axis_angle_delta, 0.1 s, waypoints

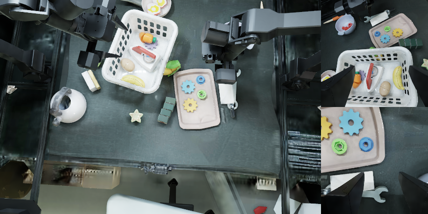R 28 -170 110, 0 14 -99, 100 -1 0, 44. L 5 130 288, 1 -68 -73, -94 25 -24, 69. Camera -294 13 896, 20 1 -98, 3 -100 0

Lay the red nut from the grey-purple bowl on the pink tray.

right position: 5.1 -2.8 -2.0; rotation: -0.41 0.13 -0.90 19.5; gripper: 4.4
left position: 0.0 0.0 0.1; rotation: 0.86 0.15 -0.49 0.8; gripper: 7.0
